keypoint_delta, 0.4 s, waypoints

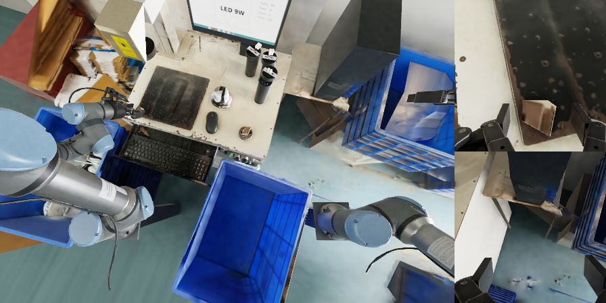R 545 447 263, 1 88 48, 100 -1 -2, 87. L -453 832 432, 28 82 49, 87 0 -50, 64. Camera 868, 0 97 24, 100 0 0

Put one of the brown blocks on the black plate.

L502512504505500498497501502
